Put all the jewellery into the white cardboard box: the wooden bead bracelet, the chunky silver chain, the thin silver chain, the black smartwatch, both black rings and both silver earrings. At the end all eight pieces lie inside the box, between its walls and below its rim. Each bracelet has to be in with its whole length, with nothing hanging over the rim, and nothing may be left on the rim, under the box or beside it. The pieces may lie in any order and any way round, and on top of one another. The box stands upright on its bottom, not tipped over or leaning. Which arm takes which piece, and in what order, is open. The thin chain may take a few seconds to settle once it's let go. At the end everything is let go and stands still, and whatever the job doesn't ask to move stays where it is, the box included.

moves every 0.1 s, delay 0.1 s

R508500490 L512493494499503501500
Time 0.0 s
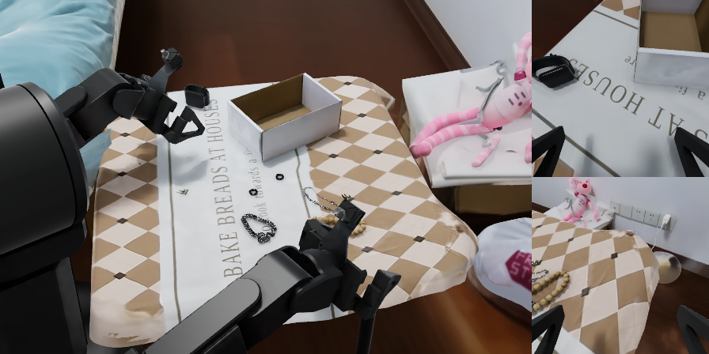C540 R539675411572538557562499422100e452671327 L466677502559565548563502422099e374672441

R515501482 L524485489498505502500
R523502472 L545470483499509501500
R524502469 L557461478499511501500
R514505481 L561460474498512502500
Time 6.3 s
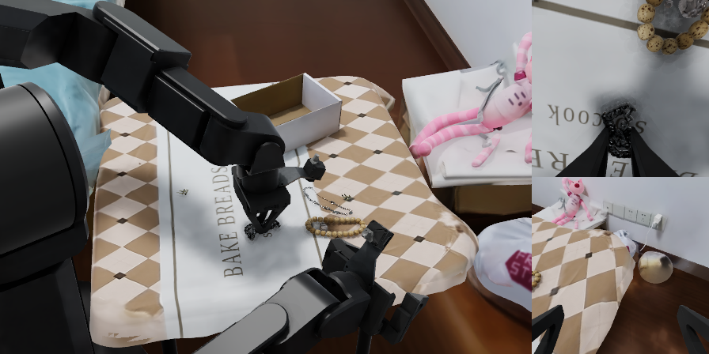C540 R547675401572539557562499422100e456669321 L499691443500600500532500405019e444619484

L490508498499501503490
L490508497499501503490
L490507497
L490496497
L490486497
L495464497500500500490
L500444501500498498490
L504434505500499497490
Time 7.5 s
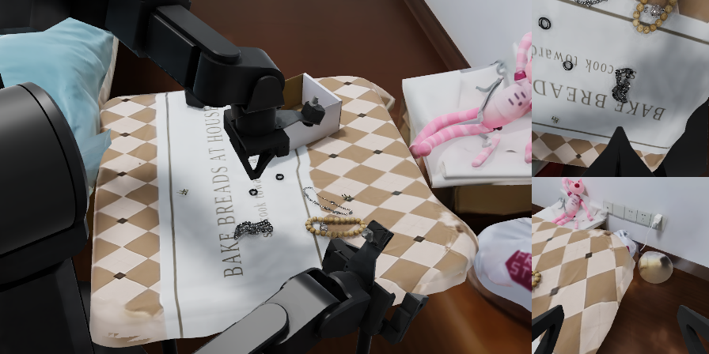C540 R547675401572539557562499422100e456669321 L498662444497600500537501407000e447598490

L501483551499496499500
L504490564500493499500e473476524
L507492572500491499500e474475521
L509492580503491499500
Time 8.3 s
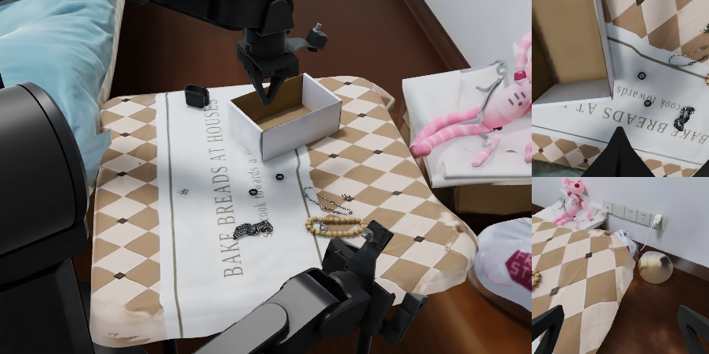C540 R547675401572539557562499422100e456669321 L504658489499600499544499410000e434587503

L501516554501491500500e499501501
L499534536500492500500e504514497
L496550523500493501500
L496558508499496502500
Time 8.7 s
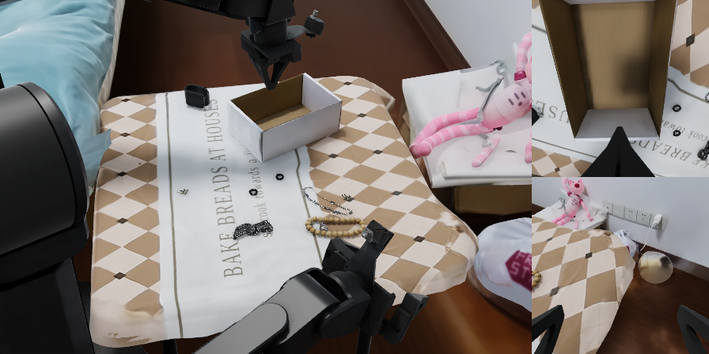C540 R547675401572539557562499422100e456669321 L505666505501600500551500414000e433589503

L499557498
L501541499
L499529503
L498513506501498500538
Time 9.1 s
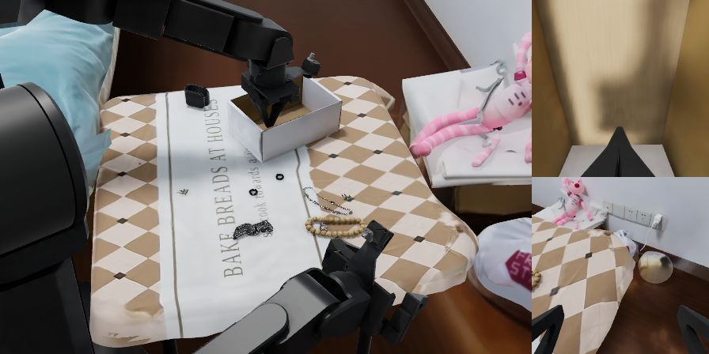C540 R547675401572539557562499422100e456669321 L504686505500600499552499415000e437600499

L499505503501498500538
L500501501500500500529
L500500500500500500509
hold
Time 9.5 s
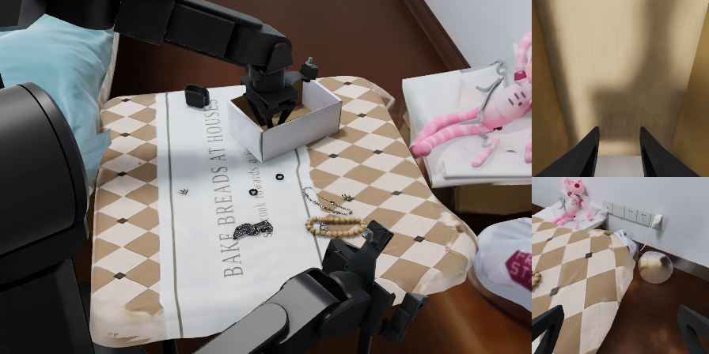C540 R547675401572539557562499422100e456669321 L504688506500600500553500415037e437602498

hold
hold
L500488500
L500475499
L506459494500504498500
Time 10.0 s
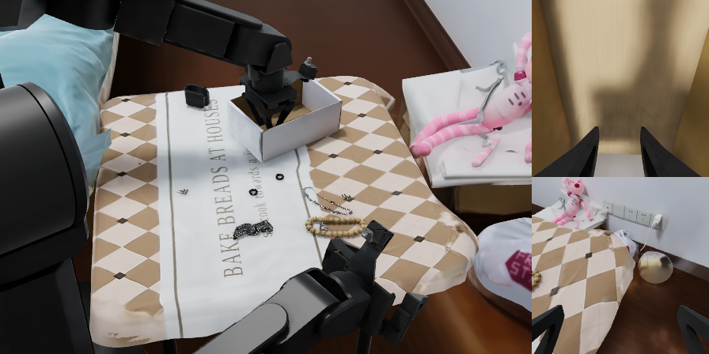C540 R547675401572539557562499422100e456669321 L504686504498600499554501416037e437600499

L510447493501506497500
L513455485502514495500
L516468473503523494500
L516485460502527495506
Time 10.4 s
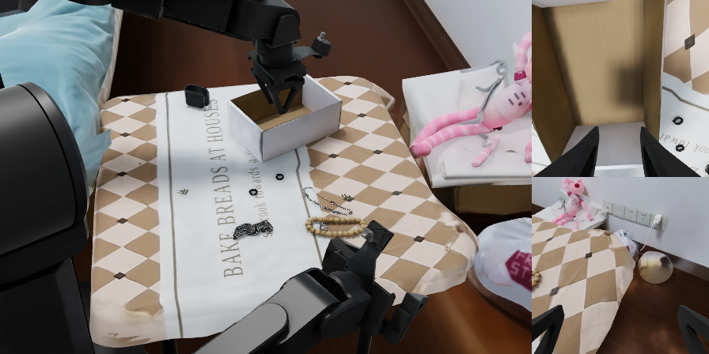C540 R547675401572539557562499422100e456669321 L509671500503600501542500409037e437593500

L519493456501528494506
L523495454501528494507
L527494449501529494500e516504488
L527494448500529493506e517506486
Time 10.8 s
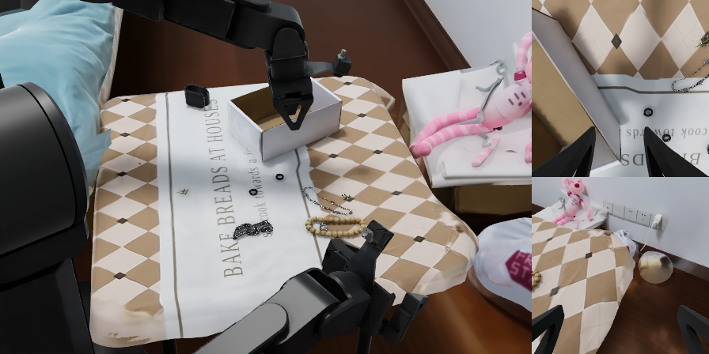C540 R547675401572539557562499422100e456669321 L516669485511599501504501400044e440591498

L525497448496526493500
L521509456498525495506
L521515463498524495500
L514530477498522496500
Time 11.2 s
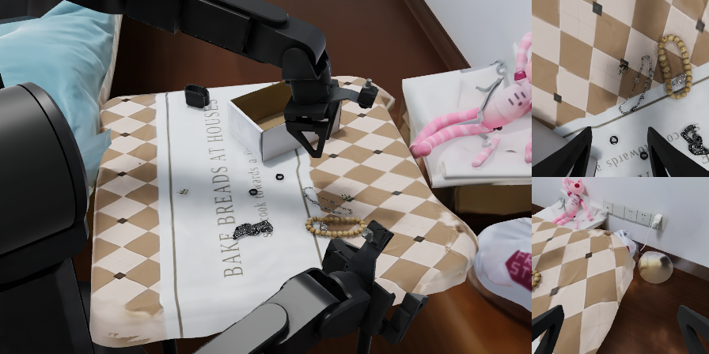C540 R547675401572539557562499422100e456669321 L527670462521597489457499410051e448595490

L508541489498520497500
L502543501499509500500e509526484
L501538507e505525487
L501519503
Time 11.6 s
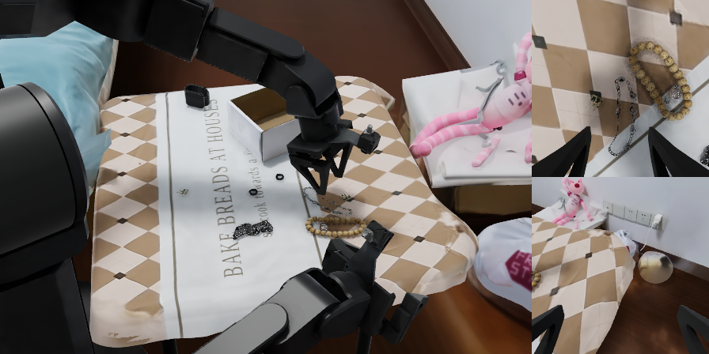C540 R547675401572539557562499422100e456669321 L529684458521596484440500420051e453600484

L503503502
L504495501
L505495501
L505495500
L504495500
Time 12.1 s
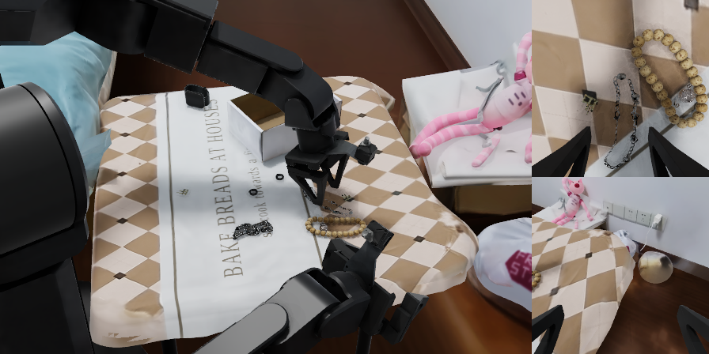C540 R547675401572539557562499422100e456669321 L528688459520597484441499419051e453604483

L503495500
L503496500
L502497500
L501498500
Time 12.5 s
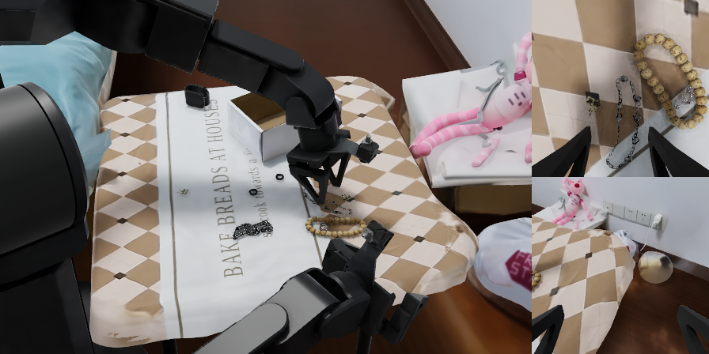C540 R547675401572539557562499422100e456669321 L529687459521596484441499419051e453604482

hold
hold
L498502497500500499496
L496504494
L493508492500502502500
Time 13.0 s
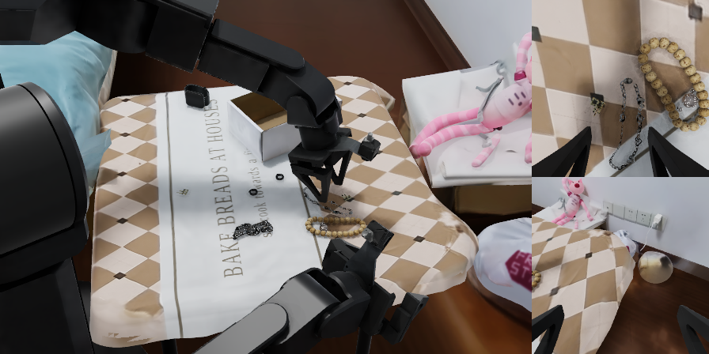C540 R547675401572539557562499422100e456669321 L530687459522596484443500418049e453604482

L492513493500502504500
L493515498500500503500
L495517498
L494515499
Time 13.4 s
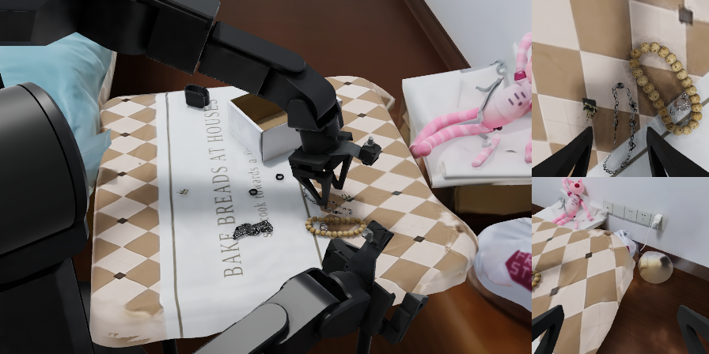C540 R547675401572539557562499422100e456669321 L529688457521596483441499419048e453604482

L494514500
L493513500
L492514500
L491515499
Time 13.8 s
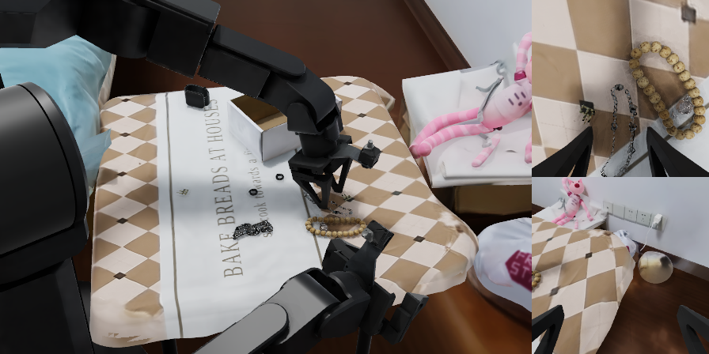C540 R547675401572539557562499422100e456669321 L529689457521596483442499419048e454605481

L491514500
L492513500
L492512500
L492512501
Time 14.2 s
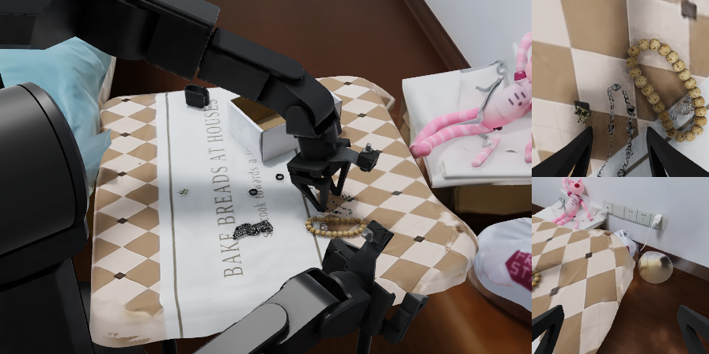C540 R547675401572539557562499422100e456669321 L529690456521596483442498419048e453606481

L492512500
L492511501
L493511501501501502460
L493510501501501502460
L494508500500500502467
L493508496499501502487
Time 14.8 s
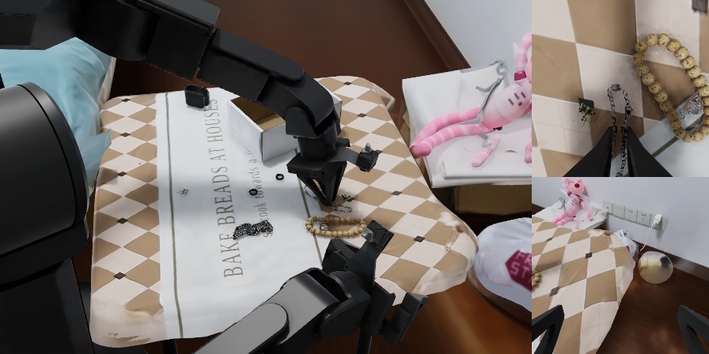C540 R547675401572539557562499422100e456669321 L529691458522596484442500418003e453606481

L493508495
L493508495
L493508495
L493508495
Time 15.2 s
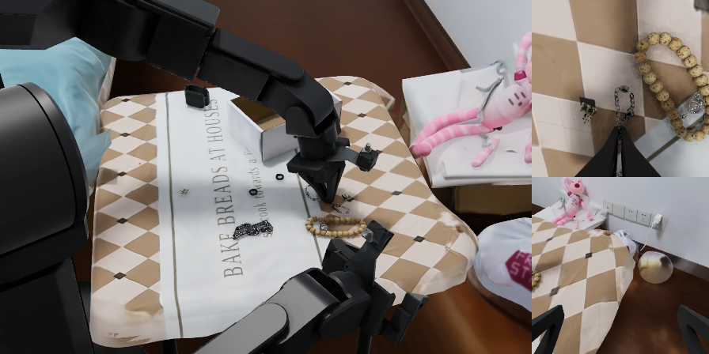C540 R547675401572539557562499422100e456669321 L529691458522596484442500418003e453606481

L493508495
L493508495
L493508495
L493508494
L493508495
L493508495
L493508495
L493496495
L493484495
L496459492499496501498
L501438502501488501498
L506420504501486499498
